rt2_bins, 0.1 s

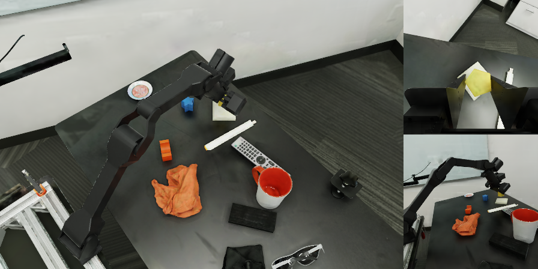R 599 95 70, 53 9 -84, 16 -99 0, 34. Camera 78 -380 936, 36 40 -84, 75 -67 0

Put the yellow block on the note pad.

0 128 128 125 128 128 128 184
